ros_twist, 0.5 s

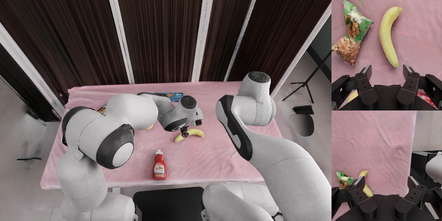R 310 -312 307, -2 1 -100, -100 2 2, 85. L 420 -94 130, 17 3 -99, -97 -18 -17, 62. Camera -124 1 1102, 57 -1 -82, -5 -100 -2

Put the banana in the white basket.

right_twist: {linear: {x: 0.000, y: 0.000, z: 0.000}, angular: {x: 0.00, y: 0.00, z: 0.00}}
right_gripper: {position: 0.085}
left_twist: {linear: {x: 0.018, y: -0.068, z: -0.037}, angular: {x: 0.00, y: -0.04, z: 0.04}}
left_gripper: {position: 0.062}
